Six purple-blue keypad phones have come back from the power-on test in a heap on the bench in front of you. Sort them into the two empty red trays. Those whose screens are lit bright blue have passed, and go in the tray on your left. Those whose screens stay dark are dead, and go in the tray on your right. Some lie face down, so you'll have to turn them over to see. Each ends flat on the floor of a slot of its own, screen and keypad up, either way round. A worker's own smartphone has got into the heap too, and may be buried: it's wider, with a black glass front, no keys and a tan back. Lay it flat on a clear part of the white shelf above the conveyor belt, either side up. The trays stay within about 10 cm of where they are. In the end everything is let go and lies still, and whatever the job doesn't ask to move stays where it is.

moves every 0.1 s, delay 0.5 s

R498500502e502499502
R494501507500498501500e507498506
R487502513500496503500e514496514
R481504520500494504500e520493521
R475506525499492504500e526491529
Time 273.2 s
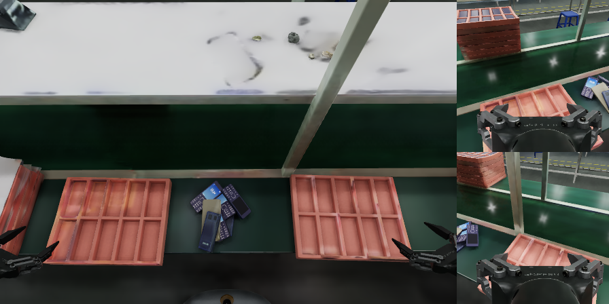C562 R619680289462560570590509542102e616641149 L387679286529561574594495466102e392645145

R468509529498491505500e530489537
R462511531497491506500e531487544
R456515532496490507500e531486551
R451518532495489507500e530485559
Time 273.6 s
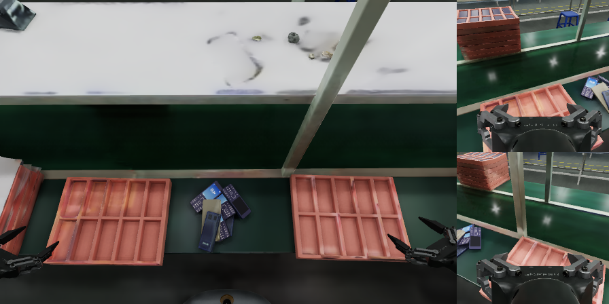C562 R613680296455558568587512548102e622639156 L387679286529561574594495466102e392645145

R447523531493490507500e527484566
R444527529492490506500e522484571
R441532525491490505500e516485576
R440536522490491504500e509485579
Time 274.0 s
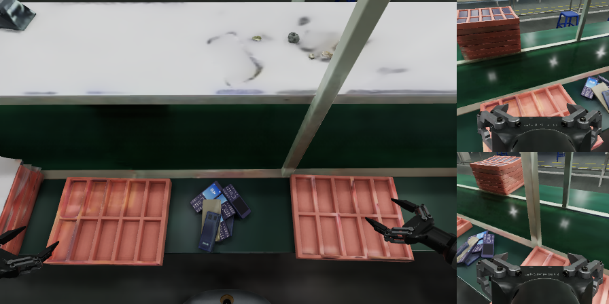C562 R600684308443556560580520557102e633635170 L387679286529561574594495466102e392645145

R439541517489492502500e501486581
R439544512489492500500e493489581
R442545507489493499500e486489580
R445546505490494498500e479490577
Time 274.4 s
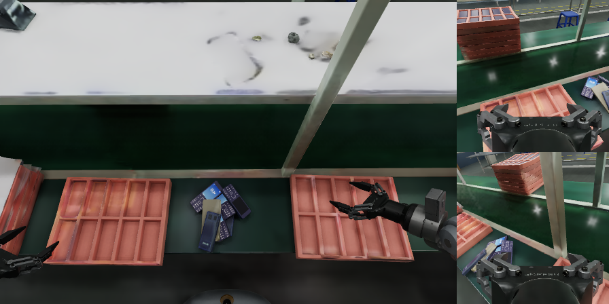C562 R577693322430554546568533565102e642629197 L387679286529561574594495466102e392645145

R449549500490494496500e473493573
R453549496490495494500e468495567
R459547494492496493500e465496561
R464544492493496493500e463497554
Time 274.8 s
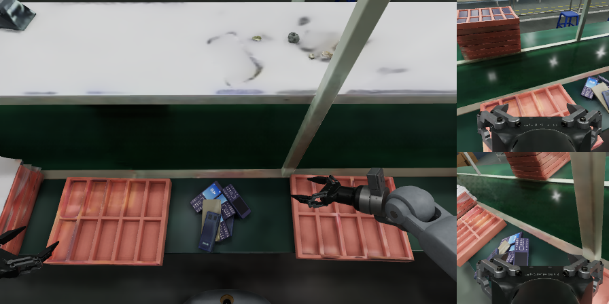C562 R550712329424558529560546565102e640624233 L387679286529561574594495466102e392645145

R470542491494496493500e463499546
R475537492495497494500e465500539
R480531492496497494500e469501531
R485525493498498495500e474501524
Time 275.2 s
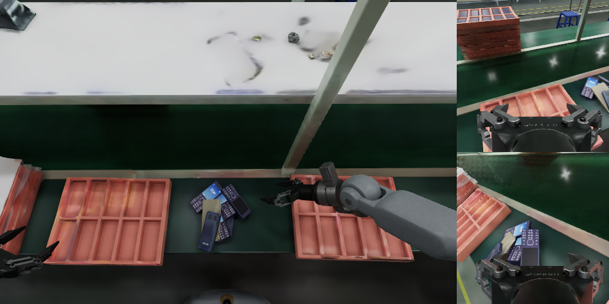C562 R533727329426565518559550563102e631622256 L387679286529561574594495466102e392645145

R489518496499499496500e480500517
R495512496499499497500e488501510
R498505499e495501504
R501503500
